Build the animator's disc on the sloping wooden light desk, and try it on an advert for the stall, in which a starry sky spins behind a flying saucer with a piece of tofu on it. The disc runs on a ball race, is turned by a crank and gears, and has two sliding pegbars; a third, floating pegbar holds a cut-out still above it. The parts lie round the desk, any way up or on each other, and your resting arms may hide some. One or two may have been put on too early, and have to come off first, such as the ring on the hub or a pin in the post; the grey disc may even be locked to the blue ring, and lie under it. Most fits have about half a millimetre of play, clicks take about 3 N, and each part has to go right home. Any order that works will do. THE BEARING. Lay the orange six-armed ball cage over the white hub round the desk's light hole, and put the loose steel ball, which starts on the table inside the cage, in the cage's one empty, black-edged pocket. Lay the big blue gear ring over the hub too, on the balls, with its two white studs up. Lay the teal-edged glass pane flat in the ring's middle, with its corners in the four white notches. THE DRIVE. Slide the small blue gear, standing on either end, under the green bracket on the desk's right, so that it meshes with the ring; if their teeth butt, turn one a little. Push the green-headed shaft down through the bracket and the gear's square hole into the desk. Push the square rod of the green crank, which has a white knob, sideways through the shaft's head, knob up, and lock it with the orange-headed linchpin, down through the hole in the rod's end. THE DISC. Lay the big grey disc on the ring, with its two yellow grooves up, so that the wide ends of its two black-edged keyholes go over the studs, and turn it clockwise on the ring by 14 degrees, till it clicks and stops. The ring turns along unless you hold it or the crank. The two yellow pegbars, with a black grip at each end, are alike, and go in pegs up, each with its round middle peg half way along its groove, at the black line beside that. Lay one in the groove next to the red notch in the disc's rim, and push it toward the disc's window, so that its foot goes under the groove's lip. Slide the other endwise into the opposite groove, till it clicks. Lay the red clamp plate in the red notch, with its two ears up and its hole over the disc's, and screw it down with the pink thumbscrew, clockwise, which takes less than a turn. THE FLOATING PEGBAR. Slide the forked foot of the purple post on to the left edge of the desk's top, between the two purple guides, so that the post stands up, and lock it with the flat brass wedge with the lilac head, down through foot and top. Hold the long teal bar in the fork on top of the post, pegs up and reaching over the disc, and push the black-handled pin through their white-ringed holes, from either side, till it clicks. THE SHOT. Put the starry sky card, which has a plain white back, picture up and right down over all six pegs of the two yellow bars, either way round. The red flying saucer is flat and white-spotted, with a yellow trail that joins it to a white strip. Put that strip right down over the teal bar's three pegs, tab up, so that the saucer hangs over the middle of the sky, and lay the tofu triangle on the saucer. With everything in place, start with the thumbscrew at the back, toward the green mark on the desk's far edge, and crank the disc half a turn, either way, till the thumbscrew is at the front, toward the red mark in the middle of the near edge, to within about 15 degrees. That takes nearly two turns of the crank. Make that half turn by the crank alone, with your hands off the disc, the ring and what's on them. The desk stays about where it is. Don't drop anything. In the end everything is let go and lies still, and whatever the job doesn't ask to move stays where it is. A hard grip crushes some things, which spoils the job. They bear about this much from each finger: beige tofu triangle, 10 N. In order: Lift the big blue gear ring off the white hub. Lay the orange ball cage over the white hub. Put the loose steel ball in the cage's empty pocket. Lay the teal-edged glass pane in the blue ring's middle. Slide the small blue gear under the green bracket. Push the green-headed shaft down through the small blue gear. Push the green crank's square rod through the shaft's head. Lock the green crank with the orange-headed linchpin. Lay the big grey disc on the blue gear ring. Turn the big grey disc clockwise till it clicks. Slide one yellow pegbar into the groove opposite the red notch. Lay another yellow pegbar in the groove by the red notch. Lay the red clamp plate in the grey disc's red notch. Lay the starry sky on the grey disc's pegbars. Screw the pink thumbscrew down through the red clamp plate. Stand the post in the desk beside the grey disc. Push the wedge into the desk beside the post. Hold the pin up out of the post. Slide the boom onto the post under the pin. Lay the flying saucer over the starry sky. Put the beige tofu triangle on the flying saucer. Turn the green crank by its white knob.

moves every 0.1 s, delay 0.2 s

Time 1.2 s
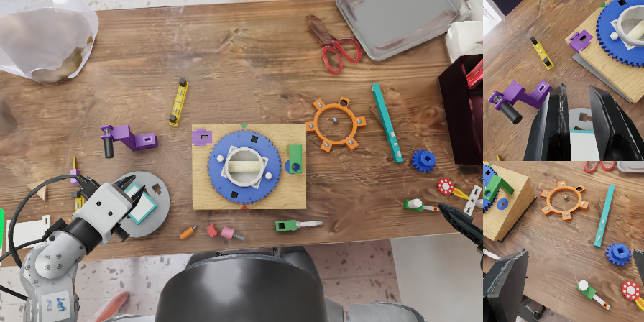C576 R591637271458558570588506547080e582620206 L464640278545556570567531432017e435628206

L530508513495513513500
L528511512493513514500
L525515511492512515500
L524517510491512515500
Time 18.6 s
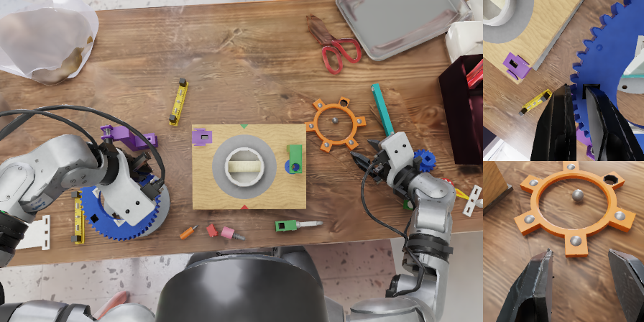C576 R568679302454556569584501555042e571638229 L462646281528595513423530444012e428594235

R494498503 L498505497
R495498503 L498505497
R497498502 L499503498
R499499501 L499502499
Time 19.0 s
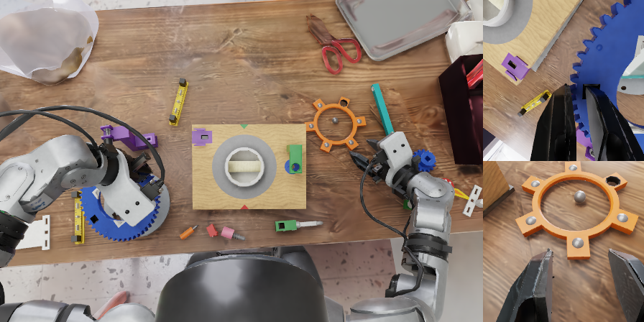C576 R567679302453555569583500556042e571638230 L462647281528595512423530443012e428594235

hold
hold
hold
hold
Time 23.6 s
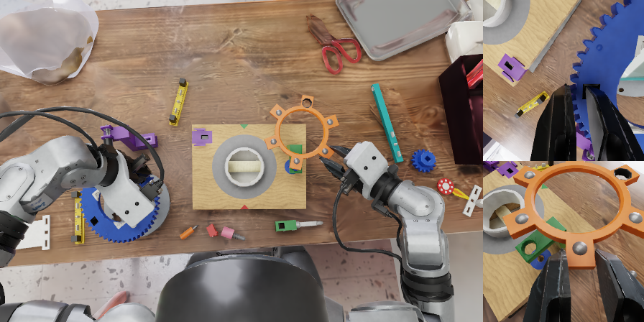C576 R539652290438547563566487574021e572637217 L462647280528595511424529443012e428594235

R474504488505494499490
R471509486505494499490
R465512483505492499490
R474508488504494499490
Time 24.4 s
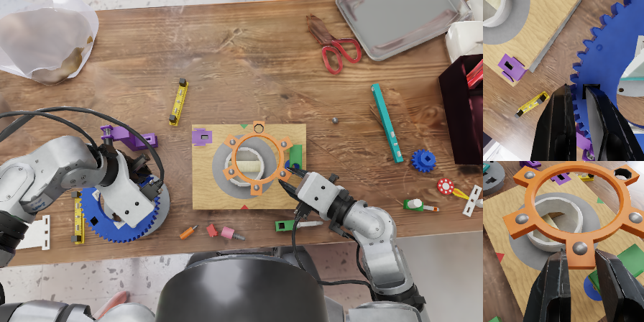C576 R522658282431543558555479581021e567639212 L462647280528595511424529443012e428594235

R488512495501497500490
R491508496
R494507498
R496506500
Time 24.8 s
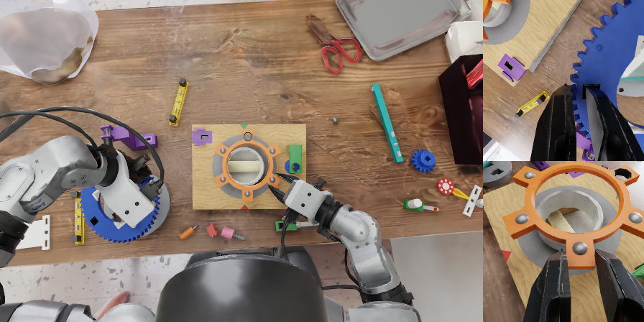C576 R519664281430544556552477582021e566639211 L462647280528595511424529443012e428594235

R497506500
R497506500
R497506500
R497505500
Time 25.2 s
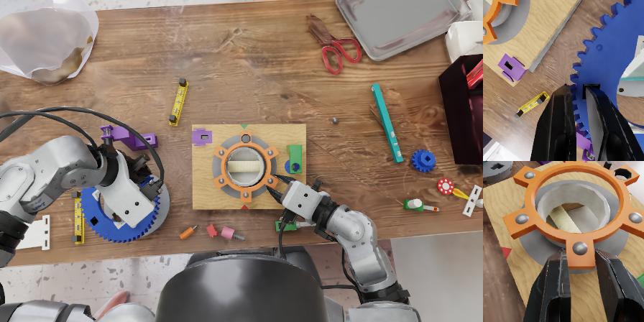C576 R518666281430544556552477582021e565640211 L462647280528595511424529443012e428594235

R497503500
R497501500
R497500499
R496499499
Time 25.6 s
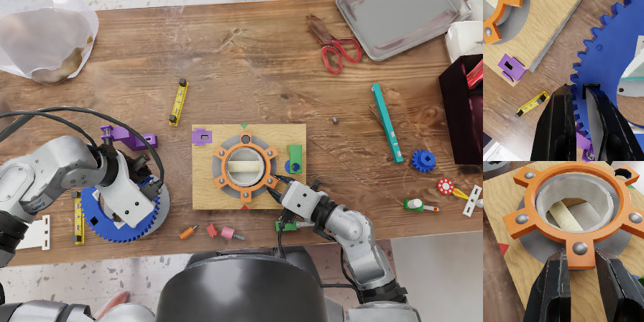C576 R518668281430544556552477582021e565640211 L462647280528595511424529443012e428594235

R496498499
R497499499
R498499499
R499499499
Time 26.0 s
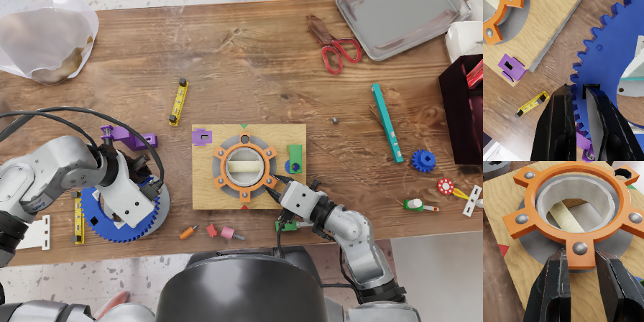C576 R518668281430543556552477582021e565640211 L462647280528595511424529443012e428594235

hold
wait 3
R500502501501500501490
R500504502
R500505502
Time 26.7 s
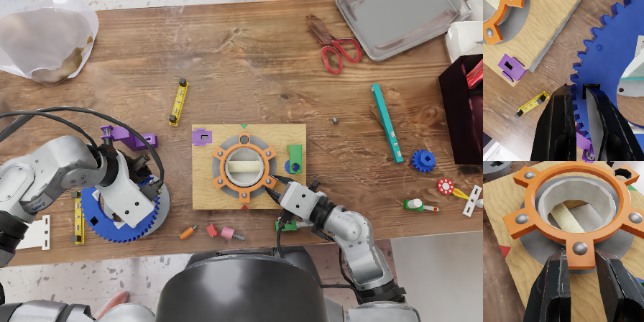C576 R517668281429542557552477582021e565640211 L462647280528595511424529443012e428594235

R500503501
hold
hold
hold
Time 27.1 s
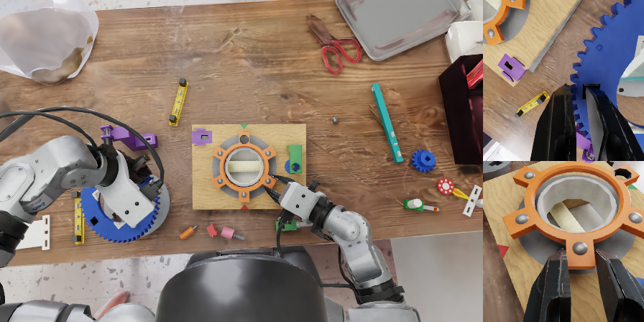C576 R517669281429542557552477582021e564640211 L462647280528595511424529443012e428594235

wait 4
R500502501
R500503501
R500504501
R500504501
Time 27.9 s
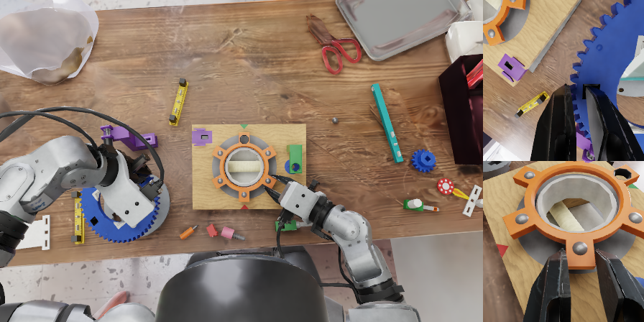C576 R517669282429542557552477582021e564641212 L462647280528595511424529443012e428594235

R500506501
R500506502
R500500500
R500500500500500500490
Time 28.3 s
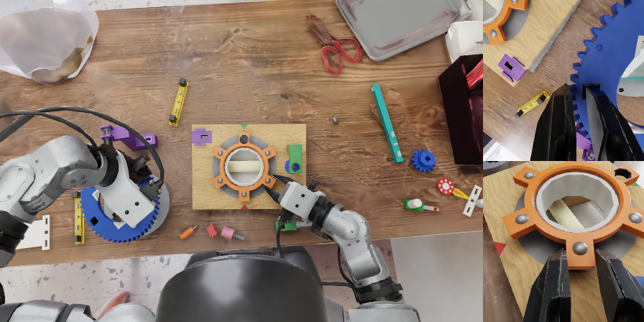C576 R517670282428540557552476582021e564641212 L462647280528595511424529443012e428594235

hold
hold
hold
hold
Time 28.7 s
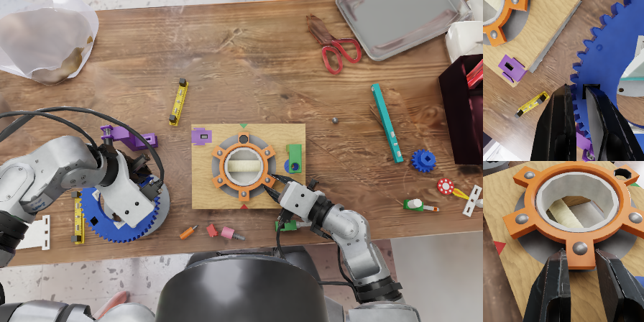C576 R517670282428541557552476582021e564641212 L462647280528595511424529443012e428594235

R500498499
R501497498
R501497499
R501498500
hold
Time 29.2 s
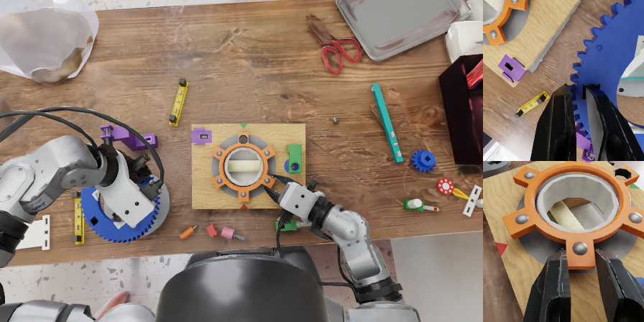C576 R517670282428540557552476582021e564641212 L462647280528595511424529443012e428594235

hold
hold
hold
R502500500
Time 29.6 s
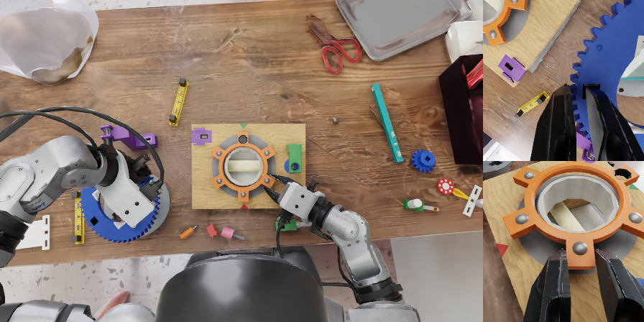C576 R517669282428540557552476582021e564641212 L462647280528595511424529443012e428594235

R502500501
hold
hold
hold
hold
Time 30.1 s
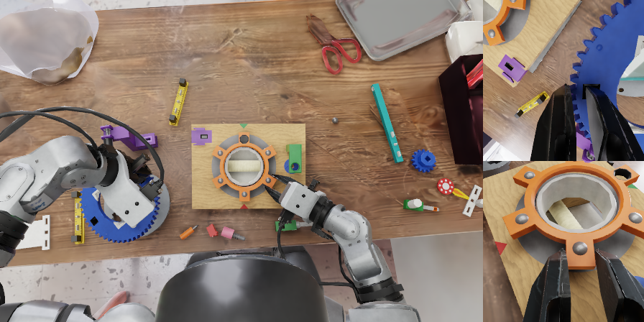C576 R517669282429541557552476582021e564641212 L462647280528595511424529443012e428594235

R500502500
R500503500
R499503501
R499503501
R499505501
R499507501
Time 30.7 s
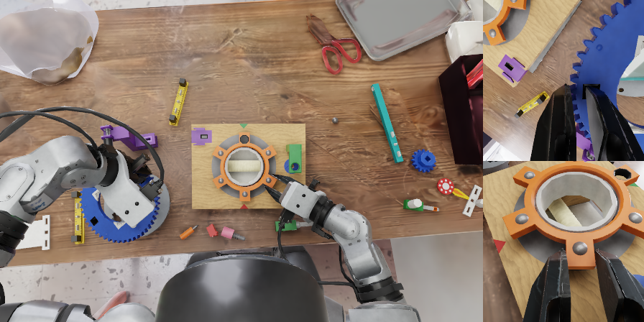C576 R518670282428541557551476582021e564641212 L462647280528595511424529443012e428594235

R499507502
R499507501
R499507501499501500490
R499505501
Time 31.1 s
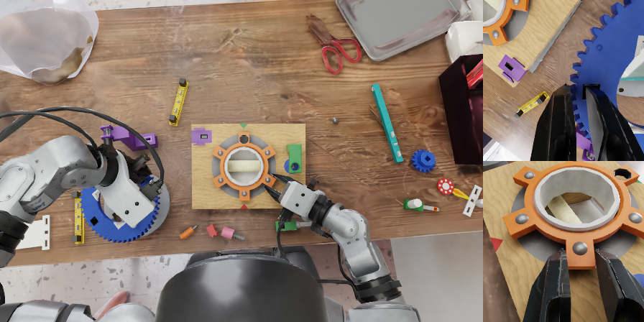C576 R517672283428541557552476582021e564641213 L462647280528595511424529443012e428594235

R499503501
R499502500
hold
hold
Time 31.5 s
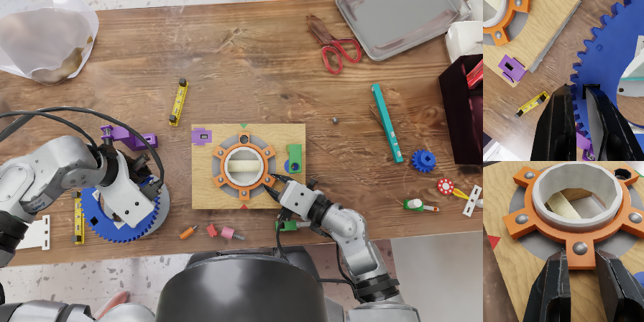C576 R517673283428541557552477582021e564641213 L462647280528595511424529443012e428594235

R499501500500500499514
R500501500500500499513
R500501500500500499510
hold
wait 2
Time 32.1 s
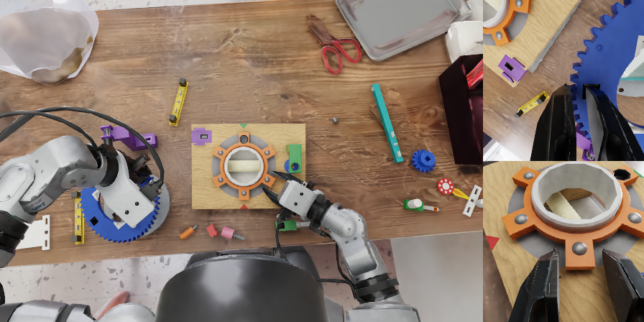C576 R517673283429541557552477582032e563641213 L462647280528595511424529443012e428594235

hold
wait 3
R505489494
R509478488
R516458492497500502500
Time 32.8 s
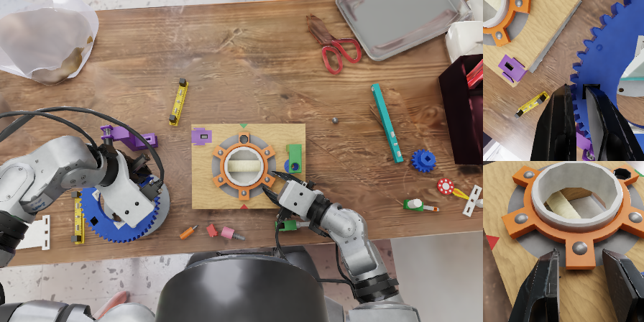C576 R517673282429541557552477582032e564641213 L462647280528595511424529443012e428594235

R518443499495501505500
R524447510488503506500
R529458516482504506500
R532476522478506502500
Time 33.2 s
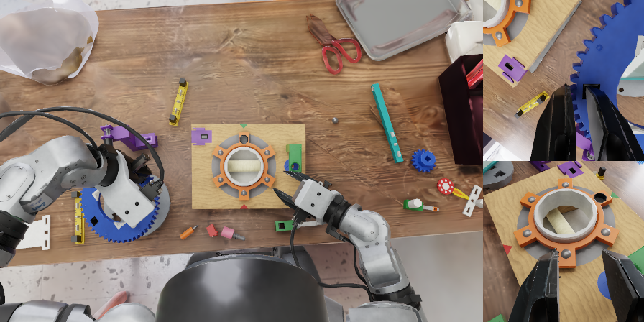C576 R524656281428543555553482583032e569638214 L462647280528595511424529443012e428594235

R533489522476508499500
R532500523476510496500
R533506523477512493500
R531510523479513491500
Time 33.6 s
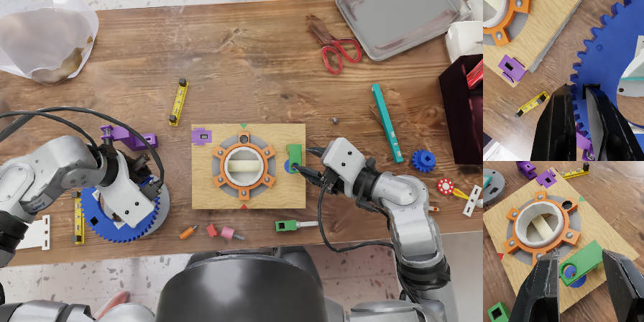C576 R533649290432556547558501582032e575634229 L462647280528595511424529443012e428594235

R530513523481514489500
R528515523483515488500
R529516524485516487500
R531518524488518486500
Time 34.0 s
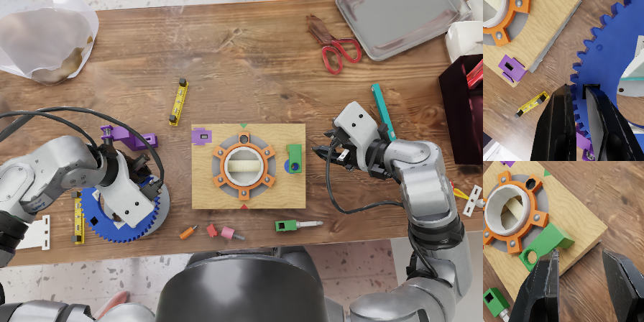C576 R541652298446573541568510572032e577628243 L462647280528595511424529443012e428594235

R531519525489520486500
R530521525491521486500
R529523526492522487500
R528525524494521489500
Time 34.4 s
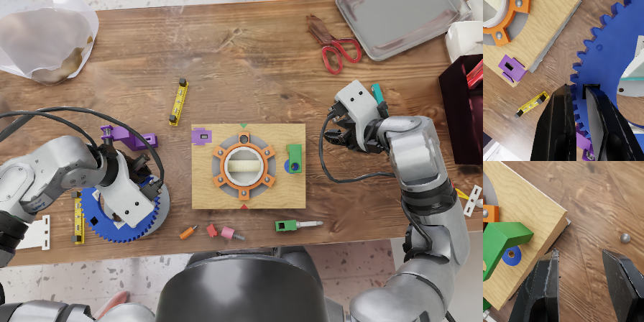C576 R549659306466586538582507557032e573625253 L462647280528595511424529443012e428594235

R526523522496519491500
R520514516498513494500
R515511514500509496500
R512510513501507497500
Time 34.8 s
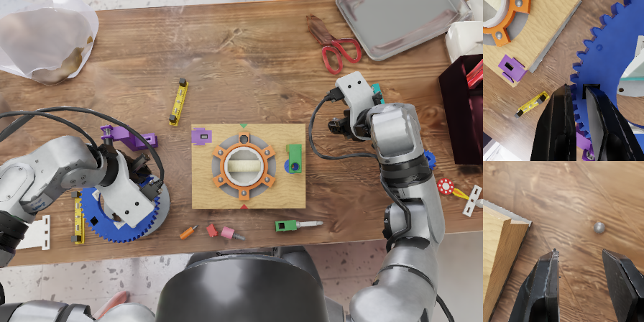C576 R555668312483592536592502539032e567625258 L462647280528595511424529443012e428594235

R509510513501506497500
R509506513502506498500
R507504511502504498500
R506503509503503499500
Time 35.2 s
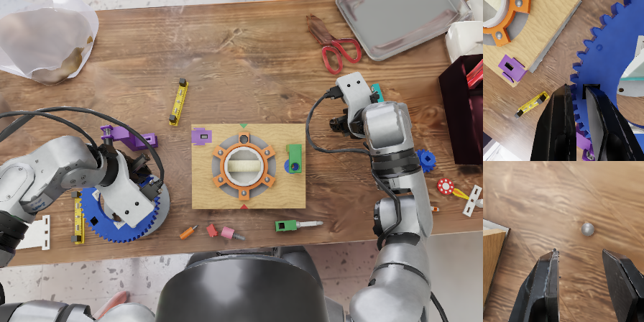C576 R557674314488593535594500533032e564626260 L462647280528595511424529443012e428594235

R504501508503502499500
R503501508e501496502
R504502506e502495503
R500502505
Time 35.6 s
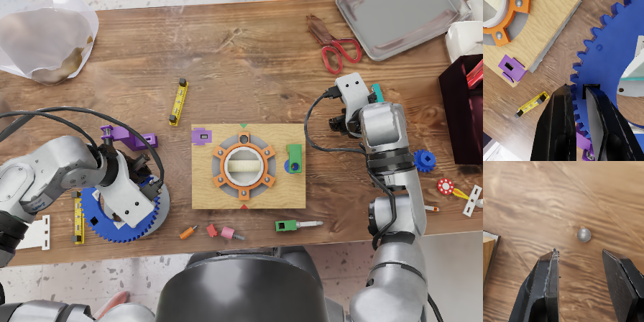C576 R558677315491593537595497531032e563627260 L462647280528595511424529443012e428594235

R500499507
R502497506
R500495506
R499494506
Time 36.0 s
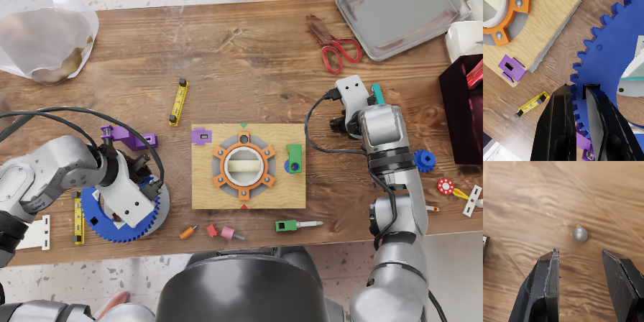C576 R558679315491593536595497531032e563627260 L462647280528595511424529443012e428594235

R500494506
R500494506
R500496504
R501497502
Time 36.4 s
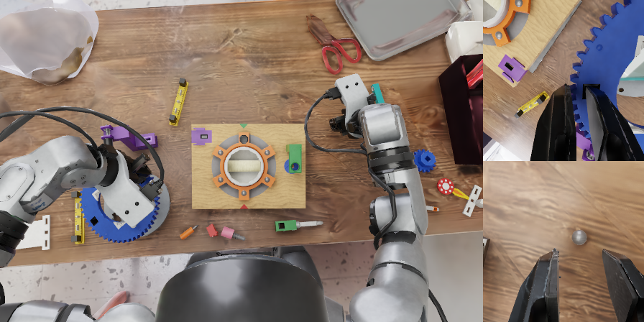C576 R558678316490593537595497531032e563626260 L462647280528595511424529443012e428594235

R501497502
R501498502
hold
hold
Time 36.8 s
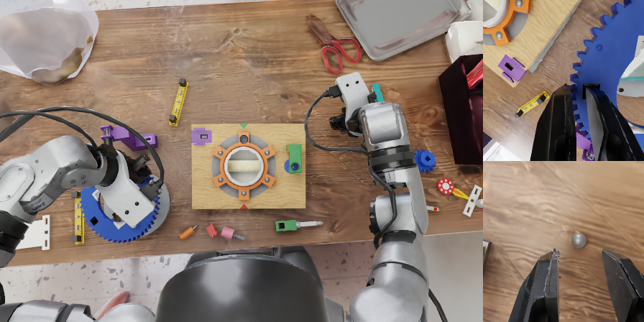C576 R558677316490592537595497531032e563626261 L462647280528595511424529443012e428594235

hold
hold
R500505501
R499510502
R498512503
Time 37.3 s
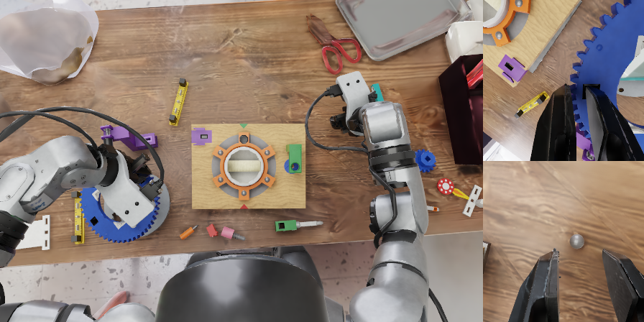C576 R558678317490592538595497531032e562626261 L462647280528595511424529443012e428594235

R498511503
R500507502
R500507501
R499508501
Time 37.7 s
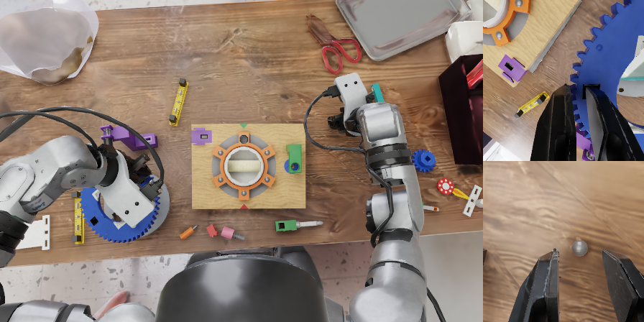C576 R558681318489592538595499530032e561626261 L462647280528595511424529443012e428594235

R499508501
R500508500
R500506500
R500504500
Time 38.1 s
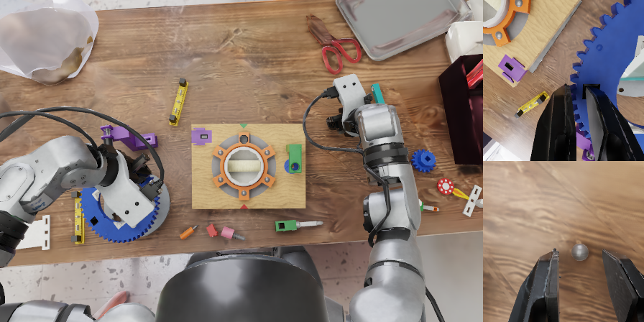C576 R557683318489592538595499530032e560626262 L462647280528595511424529443012e428594235

R499503500
R499502500
hold
hold
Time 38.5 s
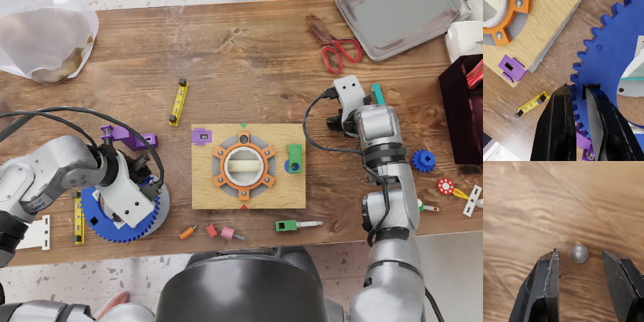C576 R557684318489592538595499530032e560626262 L462647280528595511424529443012e428594235

hold
hold
R499500500500500500468
R500500500500500500468
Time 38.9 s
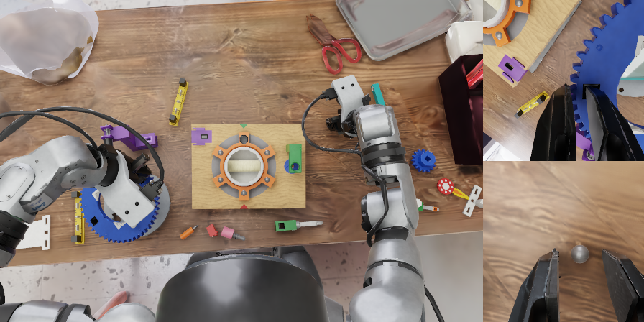C576 R558684318490592538595498531032e560626262 L462647280528595511424529443012e428594235

R500500500500500500482
R500500500500500500488
R500500500500500500488
R500500500500500500488
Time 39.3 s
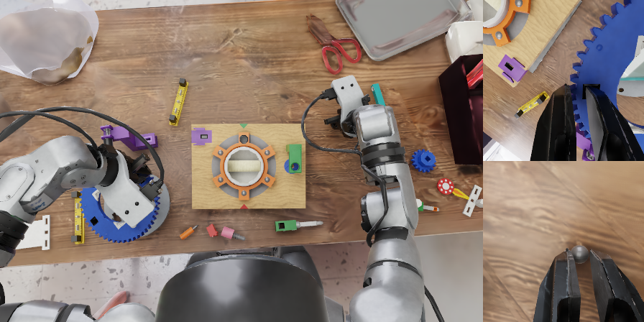C576 R557684318490592538595498531013e560626262 L462647280528595511424529443012e428594235

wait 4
R499487499
R498475499500499500490
R489463495503492501490
R481460490505486501490
R472464489507480501490
R469471488507479501490
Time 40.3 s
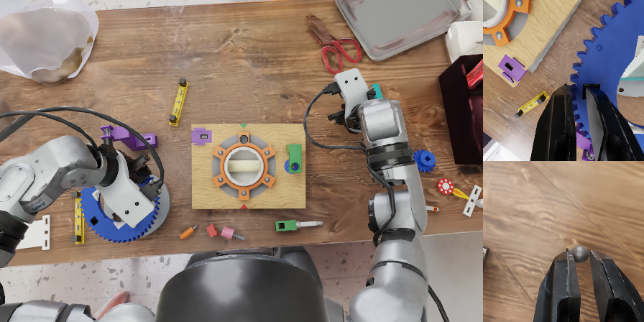C576 R556673318489591541593494538013e564625261 L462647280528595511424529443012e428594235

R470478487506479501490
R470481487505479500490
R471485487505479499490
R471487486504479498490
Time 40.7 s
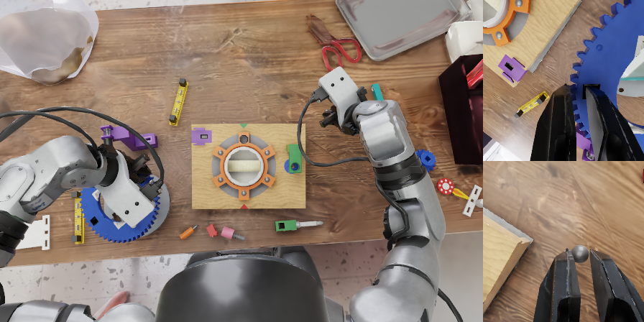C576 R546663315478587545580489559013e568624258 L462647280528595511424529443012e428594235

R470488487503479497490
R470489487502479496490
R470490488502479494490
R472492487501480493490
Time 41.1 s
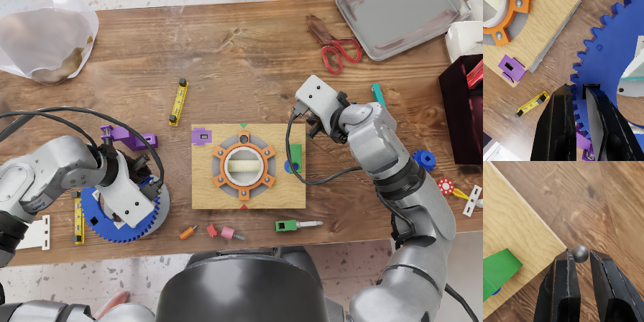C576 R536659311471586543561482577013e569621259 L462647280528595511424529443012e428594235

R471495487500481491490
R472497486499482490490
R473499486499484488490
R473500487499485486490
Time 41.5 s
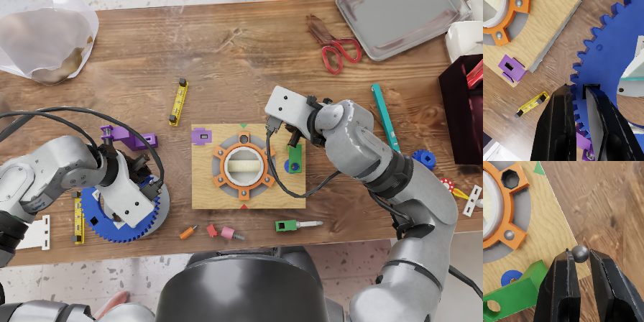C576 R524655307469588536536475590013e565616264 L462647280528595511424529443012e428594235

R474502488498487484490
R476504490498489483490
R488505494498495488490
R492507497498498490490
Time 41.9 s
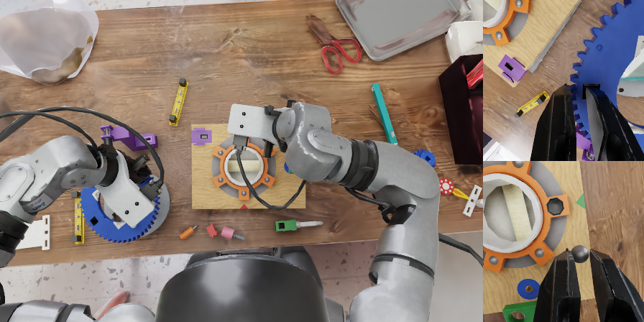C576 R513654302479593531511471595013e556611271 L462647280528595511424529443012e428594235

R490506498499499490490
R491503499500499493490
R495506501500501494490
R495508502500501495490
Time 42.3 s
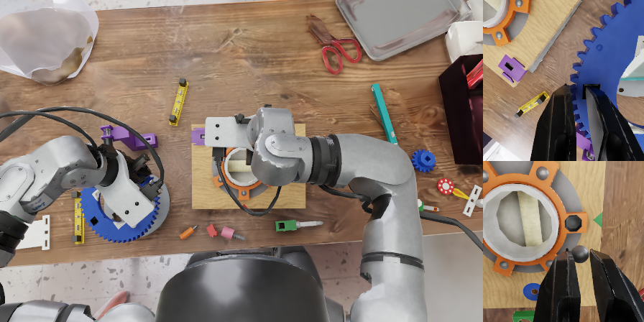C576 R508656300488595529501471596013e547608274 L462647280528595511424529443012e428594235

R494507503500501495490e485495502
R497506505e492496501
R499507501
R499508501
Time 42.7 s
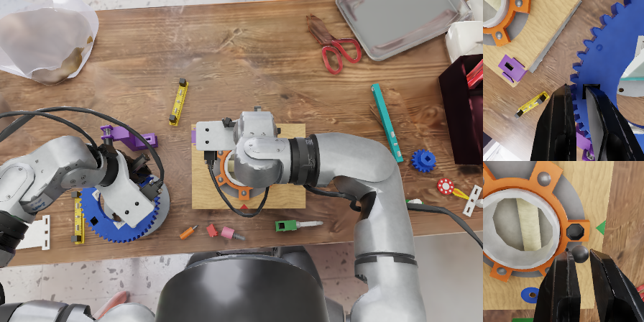C576 R507658301495595530499470595013e543608274 L462647280528595511424529443012e428594235

R499508501
R499508501
R498507502
R499504503
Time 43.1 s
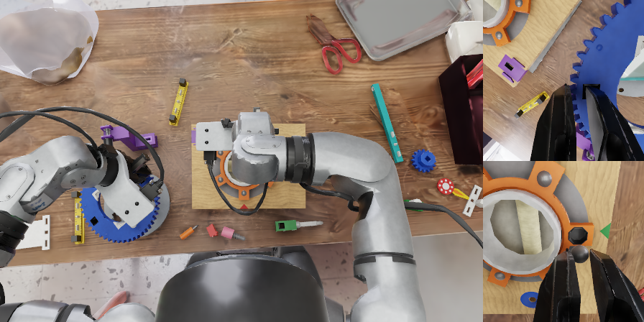C576 R507661301495596529499471596013e542608274 L462647280528595511424529443012e428594235

R499502502
R499500502
R499500502
R499500502
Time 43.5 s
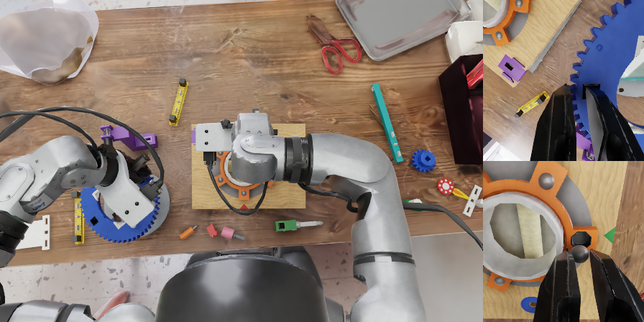C576 R507662301495596528499472596013e542609274 L462647280528595511424529443012e428594235

R500499502
R500499502
hold
hold
